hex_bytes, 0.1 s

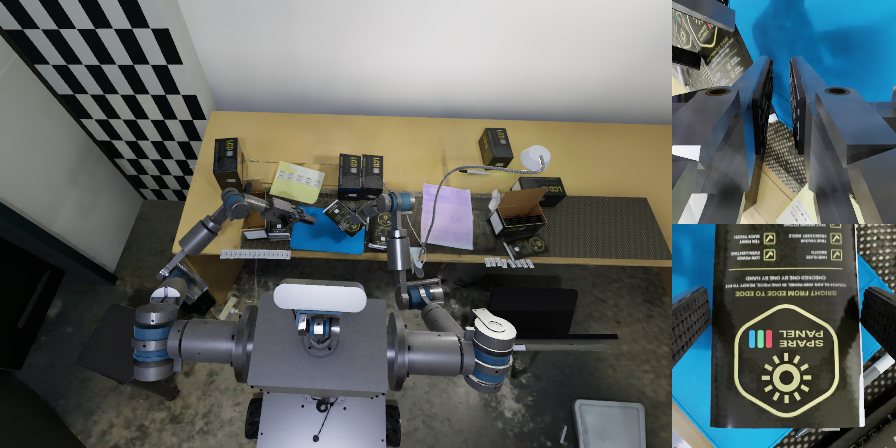R 67 1239 686, -28 90 33, 73 -3 69, 84. L -76 1200 660, 69 71 15, -69 71 -15, 10. Camera 1307, 2 88 48, 100 -2 0

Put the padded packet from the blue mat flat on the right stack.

72C91678E7357FD9BA2A9800800800800800800E3B
